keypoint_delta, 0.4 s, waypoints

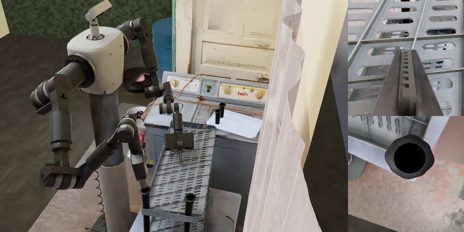R -126 1017 1051, 12 99 1, 16 -1 -99, 79. L 32 1183 1332, 6 58 -81, -100 0 -7, 0. Camera 1715, 0 56 83, 100 0 0

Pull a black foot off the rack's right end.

R500500500499500504501500496 L499508502499499500499499500
